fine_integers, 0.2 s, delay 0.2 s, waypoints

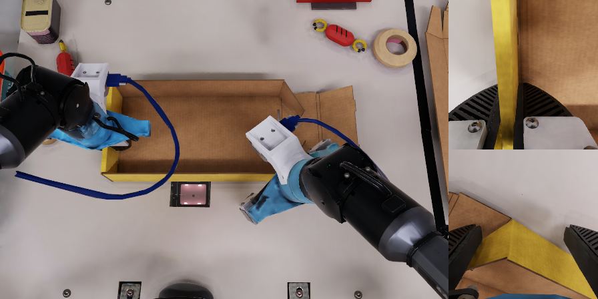R 248 -117 184, 18 14 -97, -61 79 0, 96. L 317 172 174, 7 -1 -100, 1 -100 1, 10. Camera 122 -29 834, 27 1 -96, 0 -100 -1
24812,-11696,18355,-9435,27621,1130,9562,31738,17233,17391,31314,142,1092,1028

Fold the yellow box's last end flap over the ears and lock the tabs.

20358,-15136,20701,-9329,27246,1406,9584,31738,17233,17391,31278,-54,1191,0
